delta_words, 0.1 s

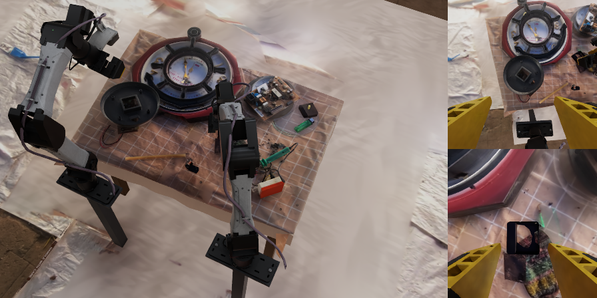R 9 1237 883, -1 93 37, 100 1 -1, 70. L -361 967 927, 23 88 42, 86 2 -51, 93. Camera 1281, 0 84 54, 100 0 0

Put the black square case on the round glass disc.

R left 1 down 21 tipnear 3 open 1 L right 0 tipaway 0 open 1
